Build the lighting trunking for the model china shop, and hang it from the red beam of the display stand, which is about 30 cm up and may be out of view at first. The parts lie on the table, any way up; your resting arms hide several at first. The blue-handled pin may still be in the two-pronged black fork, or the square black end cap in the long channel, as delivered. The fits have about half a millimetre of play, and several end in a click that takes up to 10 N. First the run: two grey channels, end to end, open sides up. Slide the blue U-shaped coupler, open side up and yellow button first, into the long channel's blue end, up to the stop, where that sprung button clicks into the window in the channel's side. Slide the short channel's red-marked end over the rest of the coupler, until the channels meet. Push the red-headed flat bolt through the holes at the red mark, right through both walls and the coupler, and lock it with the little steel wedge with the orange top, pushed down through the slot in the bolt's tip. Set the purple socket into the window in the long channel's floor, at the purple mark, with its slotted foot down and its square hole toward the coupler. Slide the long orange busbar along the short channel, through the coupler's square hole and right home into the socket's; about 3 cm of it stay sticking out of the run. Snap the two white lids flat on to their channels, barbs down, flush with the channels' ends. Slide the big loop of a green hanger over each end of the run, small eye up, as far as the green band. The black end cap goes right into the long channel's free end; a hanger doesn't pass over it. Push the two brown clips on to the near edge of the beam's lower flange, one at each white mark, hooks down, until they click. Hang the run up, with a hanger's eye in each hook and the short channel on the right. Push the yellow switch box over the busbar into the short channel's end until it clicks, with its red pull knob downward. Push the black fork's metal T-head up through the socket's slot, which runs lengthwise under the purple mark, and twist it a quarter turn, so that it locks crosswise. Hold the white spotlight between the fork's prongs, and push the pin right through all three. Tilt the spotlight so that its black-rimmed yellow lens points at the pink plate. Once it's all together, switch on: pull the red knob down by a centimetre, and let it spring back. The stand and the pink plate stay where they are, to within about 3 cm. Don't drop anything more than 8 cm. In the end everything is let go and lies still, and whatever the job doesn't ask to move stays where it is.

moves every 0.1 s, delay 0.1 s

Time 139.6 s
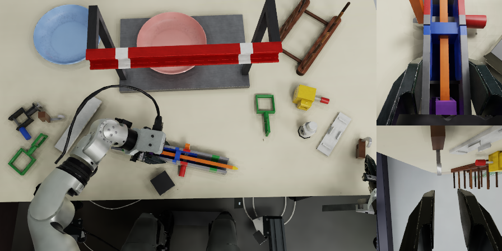C575 R606693286510549586401497513022e573647215 L485709288570570485479500402038e434662253

R504496500 L500502498
R502497500
R502498500
hold
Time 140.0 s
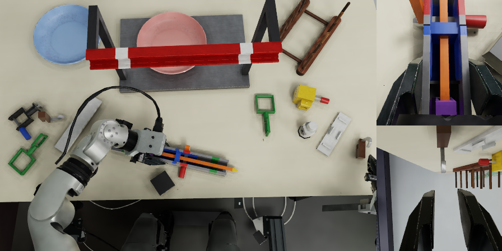C575 R607692286511550586401498514022e573647215 L485709288570570484478500402038e434662253

hold
hold
hold
R499500501500500500523 L500500500500500500514
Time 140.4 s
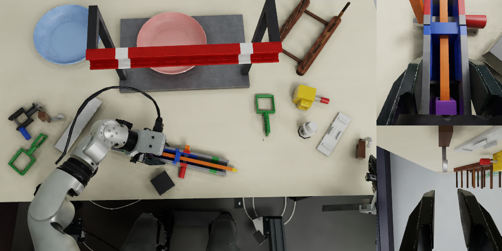C575 R607692286512549586401499514022e573647215 L485709288570570484478500402038e434662253

R499500501500500500523 L500500500500500500511
R499500500500500500514 L500500500500500500509
hold
hold
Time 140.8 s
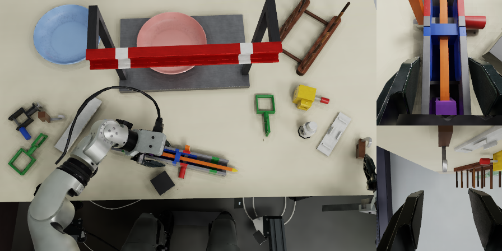C575 R607692286511549586401499514045e573647215 L485709288570570484478500402048e434662253

hold
hold
R501507510 L495495501
R502515520 L491490502
R504522519 L489485503
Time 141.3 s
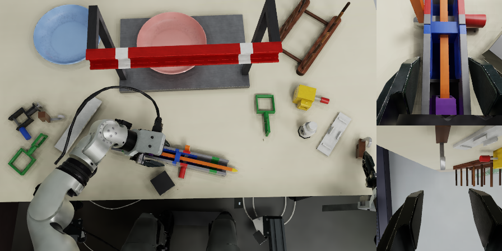C575 R606691291511545588401497514045e572650218 L483709288569570485479500402048e433662253

R506526511495501498500 L490481503500499499500
R506521506495501498500 L483478505500493499500
R503517505496500499500 L476475506500488499500
R502512501497500499500 L461468511500477499500
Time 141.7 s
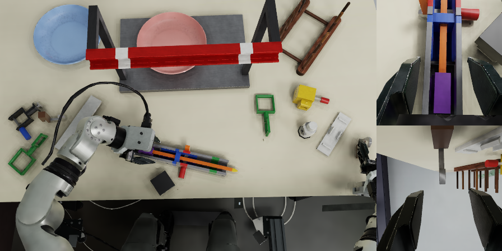C575 R608697296512547588401499514045e570656226 L476702290570571490486500401048e427657249

R501509498497500499500 L450464513500468498500
R499505498 L442470515499461498500
R497504500 L446477515500460496500
R497503500 L444489517500459496500
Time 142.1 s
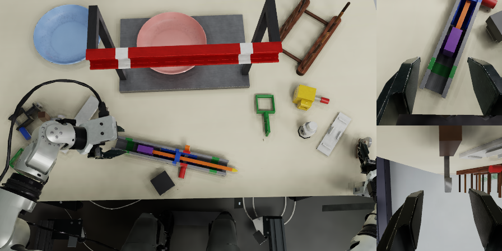C575 R609698296513548587401499515045e569658228 L456693295567571520529500404048e418650240

R498503500 L440496518501458497500
R498502501 L440508519501458498500
R498501501 L437516519501458499500
L445517516501465499500
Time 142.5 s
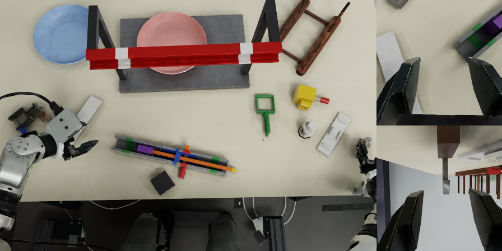C575 R608698296513548587401500515045e569658228 L436696300551571549570499429048e414648234

L452514514501470499500
L472508509501482499500
L484503504501491500500
L492499501500497500500
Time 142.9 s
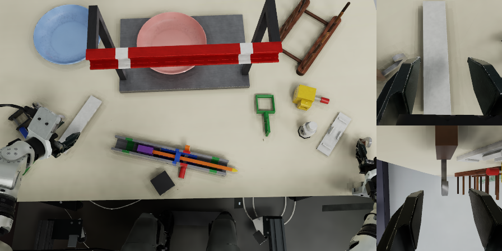C575 R608699296512549586401500514045e569658228 L425700304538570560585499448048e414650233

L495499500
L495499500
L497499500
L497499501
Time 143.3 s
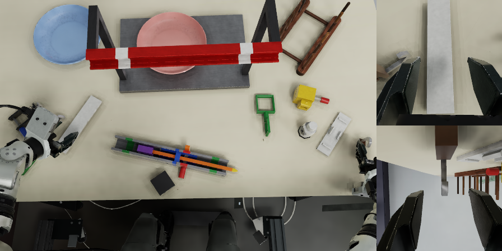C575 R608699296512549586401500514045e569658228 L424700304537570561586498449048e414650233

L498499500
hold
hold
hold
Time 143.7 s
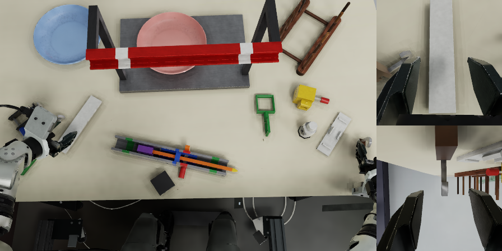C575 R608699296512549586401500514045e569658228 L424700304537570561586498450048e414651233

hold
R501500500500500501460 L503510506
R501500500500500500460 L507520513501500501500
R500500500500500500468 L508524515
R499501500499500500488 L505521514
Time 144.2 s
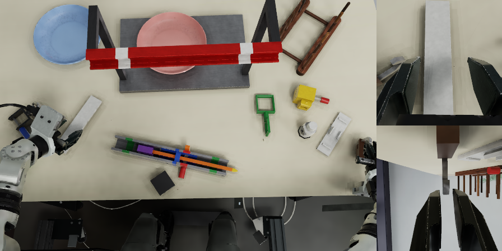C575 R608699296513548587401500514006e569658228 L427705307539569561586497449048e416654236

R499501500500500501495 L502515511
R500501500500500501495 L502512509
R500501500500500501495 L501507505
L501503503
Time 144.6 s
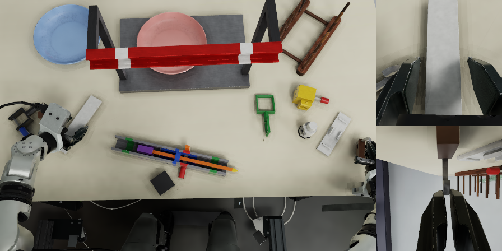C575 R608699296512549587401499514006e569658228 L427710310537569562587498450048e419658239

L501500502
L502500501
L503500501
L503500501
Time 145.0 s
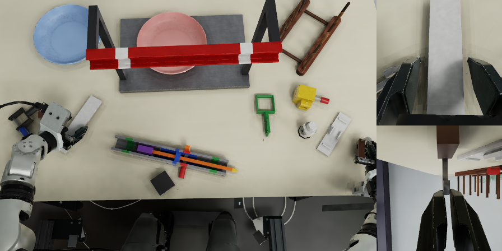C575 R608699296512549587401499514006e568658228 L427710310536570562587499450048e419658239

L502500501
hold
hold
hold
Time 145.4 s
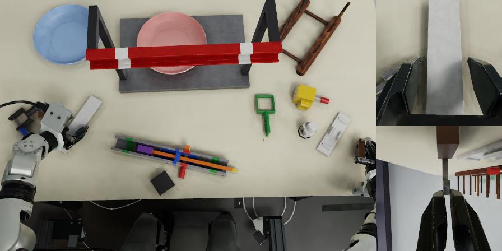C575 R608699296512549587401499515006e569657228 L427710311536570562586499450048e419658240

R499493500 L501500500500500500460
R499486500 L501500500500500500460
R495478502503499505495 L501500500500500500466
R494468507509500508495 L499500500500500500467
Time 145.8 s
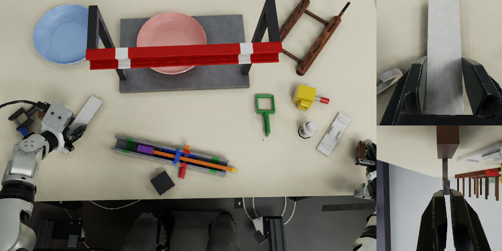C575 R608697295511551586401498514006e570655225 L428710311537570562586499449034e419658240

R490461509515501517495 L499500500500500500467
R484458511520502525495 L499500500500500500467
R479460513522503533495
R474465514522504537495
